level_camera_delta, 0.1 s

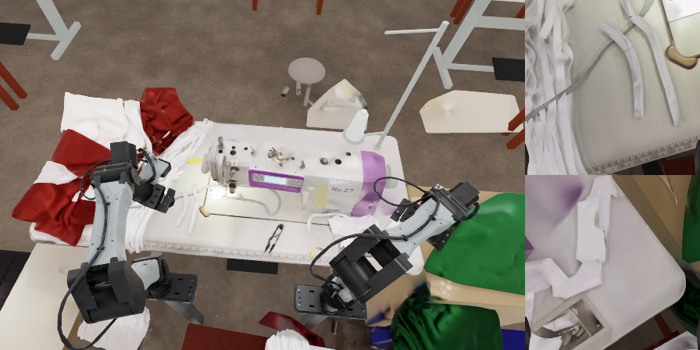R 455 814 348, 20 95 25, 77 1 -64, 98. L -292 804 432, 11 94 33, 93 2 -37, 97. Camera 964, 2 84 54, 100 -2 0

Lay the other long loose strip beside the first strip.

R500500500500500500501 L502503494497502499501
